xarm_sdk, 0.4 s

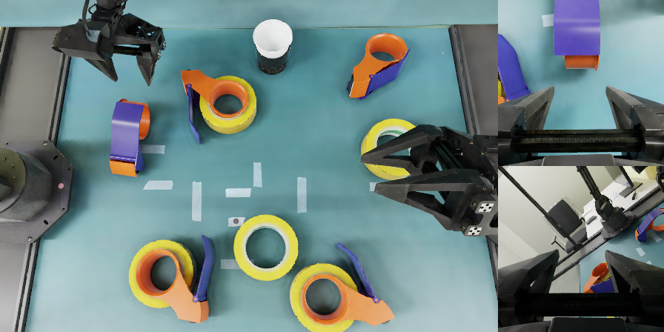R -35 -139 302, 1 100 1, 77 0 -64, 54. L 211 251 100, -38 6 -92, 14 99 1, 62. Camera -135 -4 679, 28 4 -96, 1 -100 -4
right.set_servo_cartesian([-34.9, -138.9, 301.6, -89.4, -50.2, -0.8])
right.set_gripper_position(739)
left.set_servo_cartesian([210.8, 250.6, 99.9, 179.6, -22.4, 172.4])
left.set_gripper_position(842)

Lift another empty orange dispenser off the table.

right.set_servo_cartesian([-34.9, -139.1, 301.7, -89.4, -50.3, -0.8])
right.set_gripper_position(748)
left.set_servo_cartesian([207.6, 251.8, 94.5, 179.7, -23.1, 172.4])
left.set_gripper_position(849)
